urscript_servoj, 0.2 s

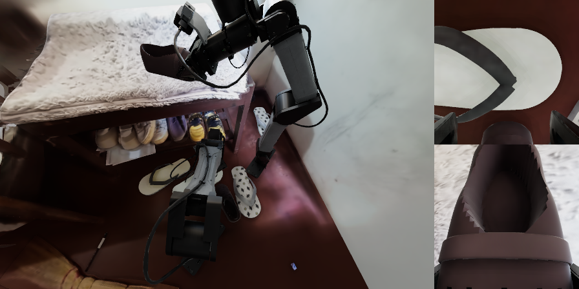R joints 28 89 142 -84 1 -1, 289 -81 498, 75 38 -53, 46 -89 2, 74. L joints -59 90 60 -57 -3 -38, 151 -4 86, 9 -3 -100, -35 -93 0, 72. Camera -21 189 750, 30 -42 -86, -79 -61 1
servoj([0.4879, 1.5597, 2.4705, -1.4741, 0.0199, -0.0173]) # right
rq_move(63) # right
servoj([-1.0301, 1.5681, 1.0491, -0.9863, -0.0594, -0.6681]) # left
rq_move(69) # left

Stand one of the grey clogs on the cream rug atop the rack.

servoj([0.4784, 1.5636, 2.4402, -1.4772, 0.0002, -0.0029]) # right
rq_move(171) # right
